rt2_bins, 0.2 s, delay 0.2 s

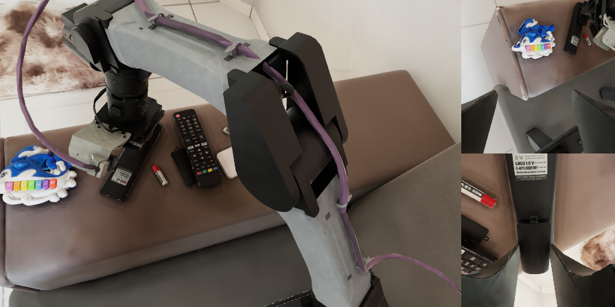R 381 0 49, -15 13 -98, 60 80 1, 32. L 283 324 245, 59 -53 -61, -30 -84 45, 81. Camera 68 5 578, 39 -26 -88, -30 -94 15

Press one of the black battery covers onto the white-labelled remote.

0 128 128 128 128 128 128 176 128 128 128 128 128 128 14
